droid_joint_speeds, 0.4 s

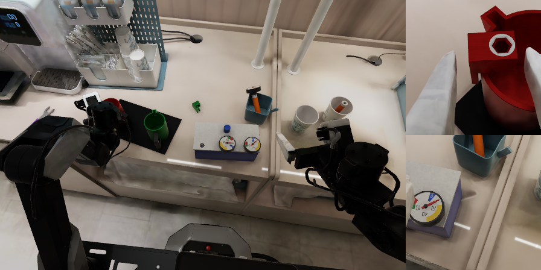R joints 30 84 -41 -20 -13 2, 354 -177 259, 86 26 -43, 29 -96 0, 95. L joints -2 124 -41 -54 31 -14, 461 405 96, 73 49 -47, 53 -84 -6, 45. Camera 69 30 762, 45 4 -89, 10 -100 0

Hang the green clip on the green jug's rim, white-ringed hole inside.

[0.00, 0.00, 0.00, 0.00, 0.00, 0.00, 0.02, -0.16, -0.46, -0.03, 0.57, -0.07, 0.03, 0.41]
